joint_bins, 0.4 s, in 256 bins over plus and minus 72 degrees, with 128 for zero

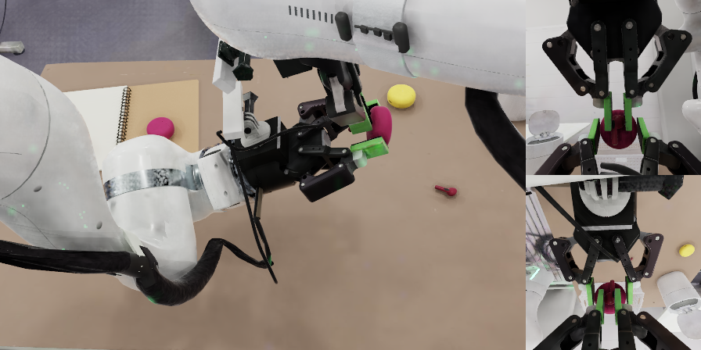R joints 57 11 -7 -86 -12 83 -42, 410 -29 259, 1 -33 -94, 100 3 0, 16. L joints -57 13 30 -139 -130 77 152, 411 -51 240, 3 -91 41, -100 -3 0, 49. Camera -12 18 694, 61 10 -78, 7 -99 -8

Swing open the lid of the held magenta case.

128 127 128 129 128 127 127 1 128 128 128 128 128 128 128 29
